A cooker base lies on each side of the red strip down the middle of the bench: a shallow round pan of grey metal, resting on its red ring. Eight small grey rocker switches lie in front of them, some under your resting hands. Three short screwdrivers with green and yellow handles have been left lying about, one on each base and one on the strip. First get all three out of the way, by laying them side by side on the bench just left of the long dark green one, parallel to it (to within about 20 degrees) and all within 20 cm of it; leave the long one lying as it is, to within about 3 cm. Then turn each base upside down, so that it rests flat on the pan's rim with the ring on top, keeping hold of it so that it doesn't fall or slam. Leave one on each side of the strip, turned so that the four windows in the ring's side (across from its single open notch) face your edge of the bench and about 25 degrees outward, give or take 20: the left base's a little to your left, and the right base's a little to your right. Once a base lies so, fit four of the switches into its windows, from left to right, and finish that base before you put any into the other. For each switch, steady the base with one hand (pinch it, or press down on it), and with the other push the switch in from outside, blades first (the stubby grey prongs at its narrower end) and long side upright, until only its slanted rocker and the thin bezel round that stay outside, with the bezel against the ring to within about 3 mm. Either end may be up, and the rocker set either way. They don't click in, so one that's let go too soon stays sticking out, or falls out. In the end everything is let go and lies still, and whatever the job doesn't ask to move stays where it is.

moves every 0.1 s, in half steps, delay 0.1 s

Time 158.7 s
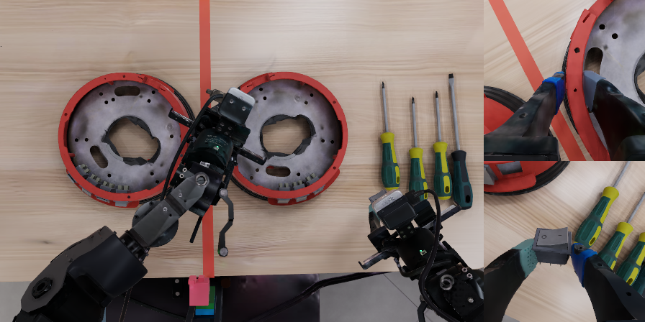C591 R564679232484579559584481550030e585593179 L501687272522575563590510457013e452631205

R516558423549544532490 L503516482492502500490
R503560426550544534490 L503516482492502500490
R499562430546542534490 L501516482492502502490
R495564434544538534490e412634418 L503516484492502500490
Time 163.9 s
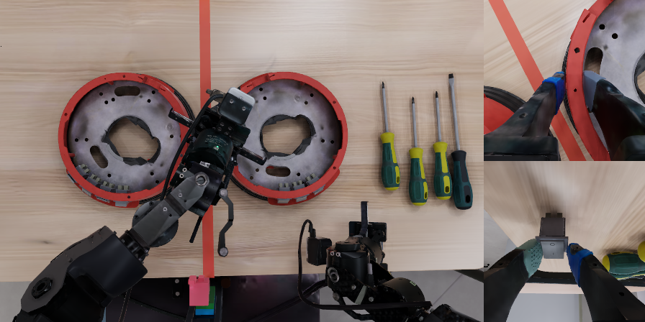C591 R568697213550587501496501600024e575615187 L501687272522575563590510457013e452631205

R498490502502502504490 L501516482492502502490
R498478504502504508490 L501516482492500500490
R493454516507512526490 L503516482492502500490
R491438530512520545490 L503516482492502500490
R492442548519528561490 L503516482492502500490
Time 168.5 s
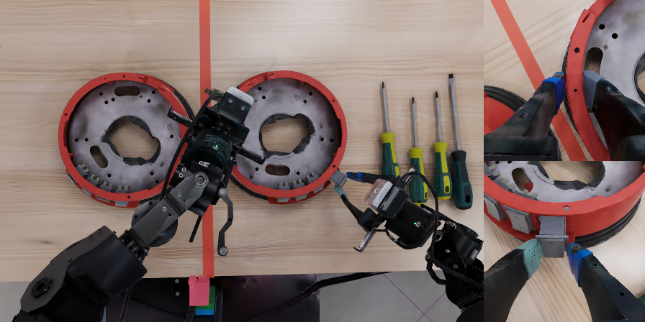C591 R548688242434558548559501580024e576613187 L500687273521575563590510457013e452631205

R482504503506504510490 L507516480492502500490
R480504505508498510490 L507516480492504500490
R480504505506498510490 L509516480492504500490
R480500505504498508490 L509516478492504500490
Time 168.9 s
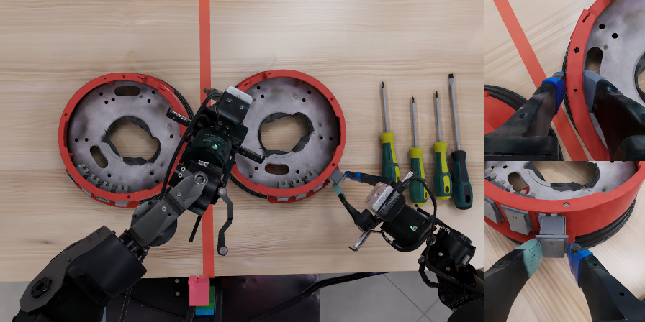C591 R548690242433554551561500579024e575616187 L500687273520575563590511458013e452631205

R480496503 L511516478492504500490
R482496503 L511516478492504500490
R482496503 L511516478492504500490
R482494503 L511516478492504500490
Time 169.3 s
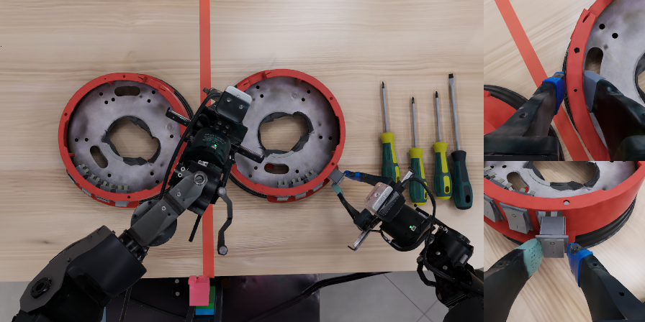C591 R547690243433553552561500579024e574616187 L500687273520575563590511458013e452631205

R482494503 L511516478492504500490
R482496503 L511516478492504500490
R484496503 L511516478492504498490
R484494503 L513516477492504498490
R484494503 L515516477492504498490
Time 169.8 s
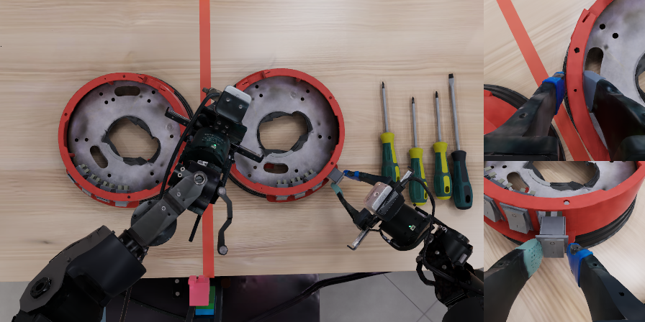C591 R547690243433553552561500579024e574616187 L499687273520575564590512459013e452631205

R494492496498496502490 L515516477490506498490
R504490490494492498490 L515516477490506498490
R521486481490488492490 L515516475490506498490
R541484478487486485490 L517516475490506498490
R541492482487488485490 L517516475490504498490
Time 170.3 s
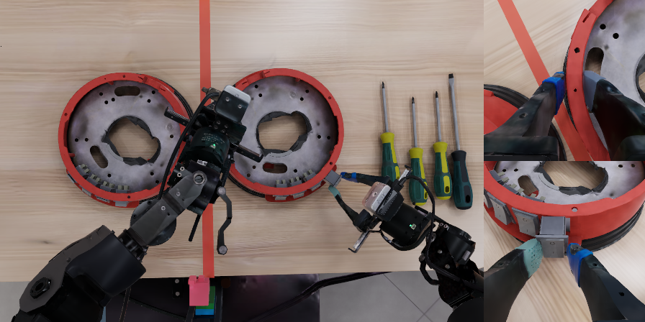C591 R547687240430557543555504584024e575614188 L499687273520575564590512458013e452631205

R530496493493492488490 L515516477490504498490
R516500503496498492490 L515516477490504498490
R510502504498500494490 L515516477490504498490
R510502500 L515516477490504498490
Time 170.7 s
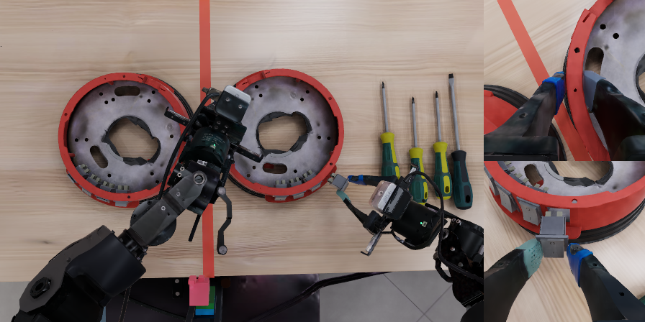C591 R548687240430560539551504586024e577612188 L499687273520575564590512458013e452631205

R510502498 L515516475490504498490
R512504497 L515516477490504498490
R514504497 L515516477490504498490
R514504497 L515516477490504498490
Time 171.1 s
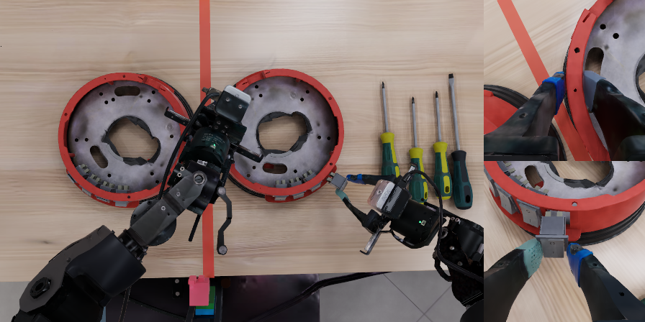C591 R548687240430560539551504586024e577612188 L499687273520575564590512458013e452631205

R514504497 L515516475490504498490
R512502499 L515516477490504498490
R510502498 L515516477490504498490
R506500498 L515516475490504498490
R504502498 L515516477490504498490
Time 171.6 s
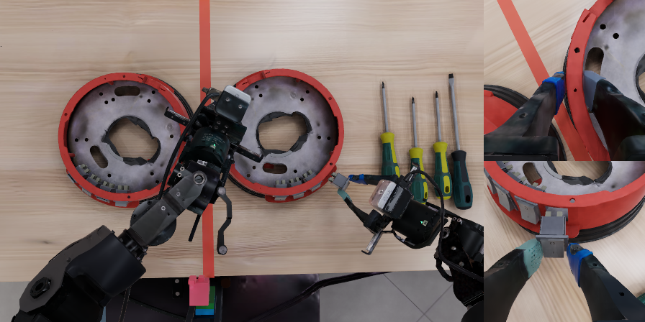C591 R549687240431561539552504586024e577611188 L499687273520575564590512458013e452631205

L515516477490504498490
L515516475490504498490
L515516475490504498490
L515516477490504498490
R498504500498502498490 L515516477490504498490
R496506502498504496490 L515516477490504498490
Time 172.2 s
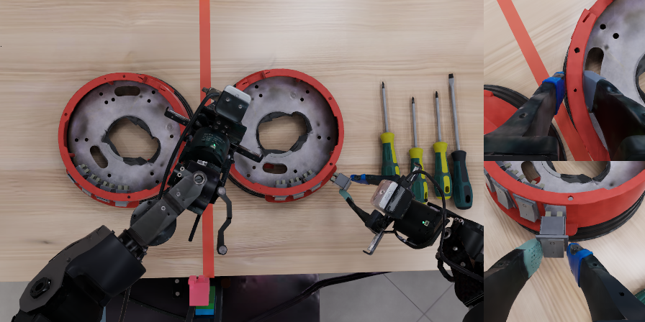C591 R550687240432562539552504585024e577611188 L499687273520575564590512458013e452631205

R492504502 L515516477490504498490
R492500504 L517516475490504498490
R494500506 L515516477490504498490
R492498508 L515516477490504498490
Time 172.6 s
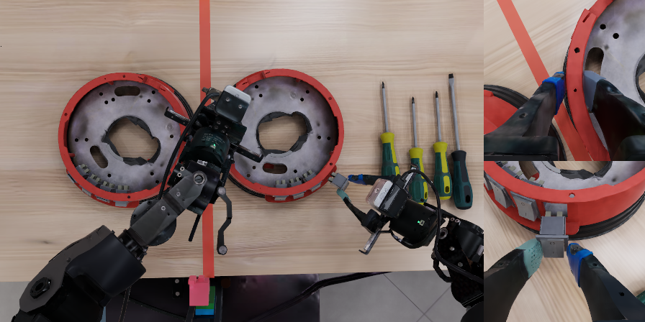C591 R549688240434564539553504585024e577611188 L499687273520575564590512458013e452631205

R492498508 L515516477490504498490
R490500508 L515516477490504498490
R486502505 L515516477490504498490
R486506501 L515516477490504498490
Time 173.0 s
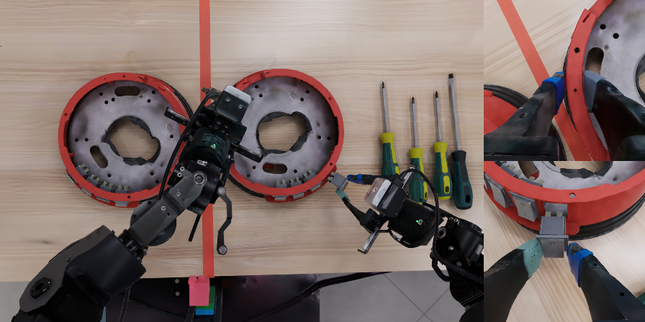C591 R548689240434564539553504584024e577612188 L499687273520575564590512458013e452631205

R488504503 L515516475490504498490
R490502504 L515516477490504498490
R494496508 L515516477490504498490
R497492512 L515516477490504498490
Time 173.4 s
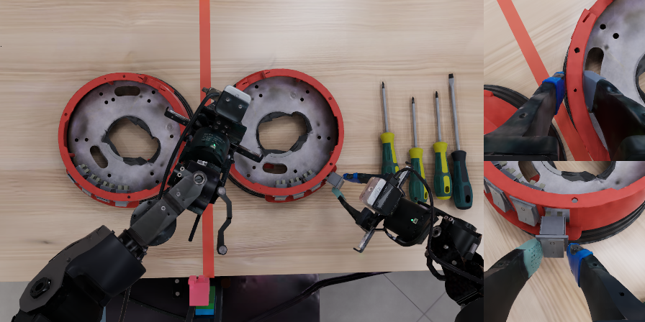C591 R547689241434564539553504585024e576612188 L499687273520575564590512458013e452631205

R499490512 L515516477490504498490
R497490512 L515516477490504498490
R497492514 L515516477490504498490
R495494516506504504490 L515516477490504498490
